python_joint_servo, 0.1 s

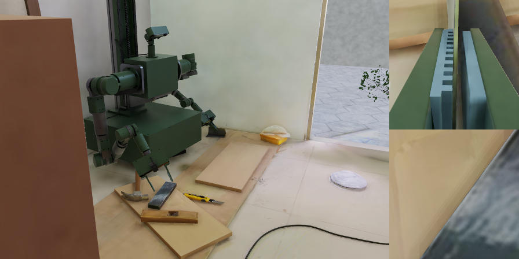R joints 96 -89 -67 -126 11 98 21, 396 -415 115, 58 -3 -81, -53 -77 -35, 86. L joints -11 -85 83 -139 -7 10 4, 142 492 52, 78 2 -62, -5 -100 -9, 4. Camera 1295 -1476 885, -53 78 -34, 83 56 0
right.servo_j([1.669, -1.551, -1.165, -2.207, 0.187, 1.718, 0.374])
right.gripper.move(0.086)
left.servo_j([-0.200, -1.487, 1.452, -2.432, -0.122, 0.168, 0.077])
left.gripper.move(0.004)

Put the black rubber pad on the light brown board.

right.servo_j([1.668, -1.548, -1.159, -2.208, 0.192, 1.721, 0.373])
left.servo_j([-0.194, -1.487, 1.448, -2.453, -0.122, 0.189, 0.074])
left.gripper.move(0.000)
